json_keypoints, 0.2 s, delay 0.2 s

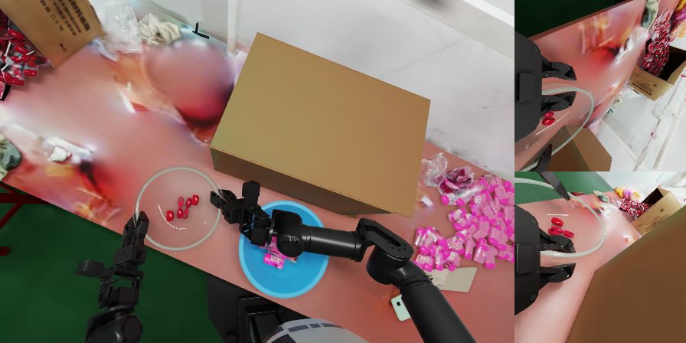R 446 216 71, 53 51 -68, 24 -86 -46, 23. L 377 479 78, 91 0 -41, 23 -84 50, 26. Camera 350 185 910, 20 -15 -97, -6 -99 14
{"right": {"points": [382.3, 154.8, 152.4, 440.7, 234.6, 81.1, 451.1, 197.9, 61.4]}, "left": {"points": [268.1, 479.1, 127.8, 382.7, 460.2, 90.0, 372.2, 498.6, 67.0]}}

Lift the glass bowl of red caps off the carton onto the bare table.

{"right": {"points": [380.3, 152.3, 147.7, 433.6, 245.8, 82.9, 451.8, 182.0, 48.7]}, "left": {"points": [265.8, 478.8, 124.9, 383.5, 447.8, 93.3, 366.0, 510.6, 55.8]}}
